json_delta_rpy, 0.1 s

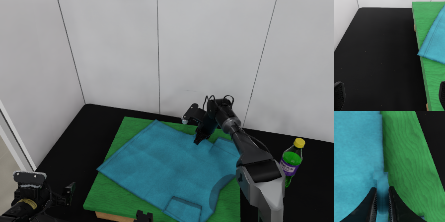R 442 -85 151, 30 21 -93, 90 -39 21, 12. L 107 316 204, 86 7 -51, 6 -100 -2, 101. Camera -265 -93 877, 74 15 -66, 19 -98 0

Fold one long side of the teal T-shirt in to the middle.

{"right": {"position": {"x": -11.2, "y": 5.2, "z": 12.7}, "rotation": {"roll": -1.1, "pitch": -3.3, "yaw": 0.3}, "grip": 0.00}}
